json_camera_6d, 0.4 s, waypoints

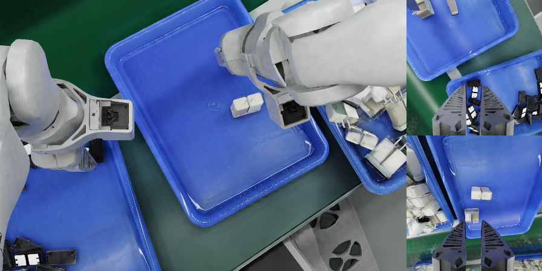R 56 -139 750, -15 -20 97, -94 34 -7, 48. L -176 16 734, 0 18 98, 2 98 -18, 44. Camera 767, 0 -20 -98
{"right": {"position": [0.056, -0.139, 0.750], "rotation": [0.316, 0.918, 0.240, -0.937, 0.342, -0.074], "gripper": 0.048}, "left": {"position": [-0.176, 0.016, 0.734], "rotation": [1.000, -0.022, 0.005, 0.022, 0.983, -0.184], "gripper": 0.044}}

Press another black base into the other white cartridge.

{"right": {"position": [0.057, -0.140, 0.760], "rotation": [0.331, 0.910, 0.249, -0.931, 0.358, -0.072], "gripper": 0.050}, "left": {"position": [-0.173, 0.019, 0.743], "rotation": [0.998, -0.055, 0.010, 0.056, 0.981, -0.185], "gripper": 0.045}}
